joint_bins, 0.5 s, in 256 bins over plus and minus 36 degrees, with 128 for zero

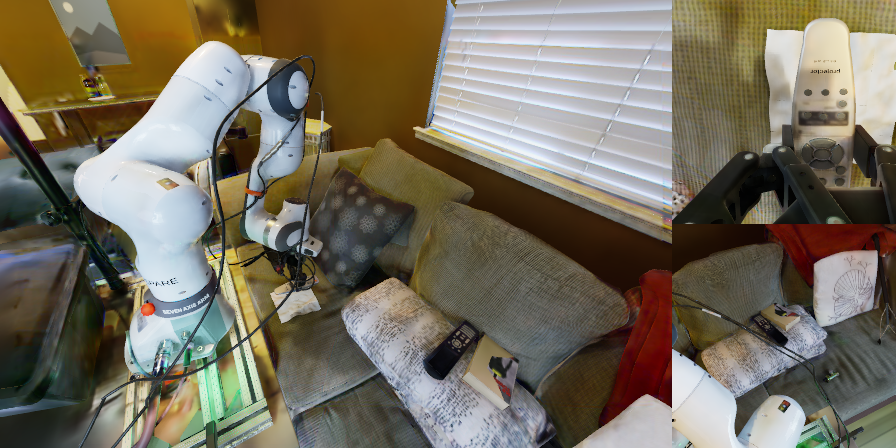R joints 32 54 1 -140 0 187 33, 282 193 -258, -12 -6 -99, 0 100 -6, 46. Camera 98 -479 517, 38 71 -59, 88 -47 -1

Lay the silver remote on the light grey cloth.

134 162 128 153 130 138 130 19
